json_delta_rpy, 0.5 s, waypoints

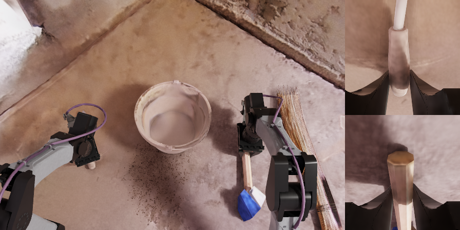R 386 -241 15, 8 1 -100, 10 -99 0, 26. L 280 291 17, 29 17 -94, 48 -88 -1, 28. Camera -20 -46 1039, 45 7 -89, 16 -99 0

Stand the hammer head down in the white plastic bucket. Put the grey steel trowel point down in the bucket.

{"right": {"position": {"x": -23.1, "y": -2.5, "z": 82.6}, "rotation": {"roll": 2.0, "pitch": -18.0, "yaw": -0.2}, "grip": 0.00}, "left": {"position": {"x": 19.0, "y": -0.3, "z": 108.9}, "rotation": {"roll": 4.7, "pitch": 2.6, "yaw": -7.7}, "grip": 0.00}}
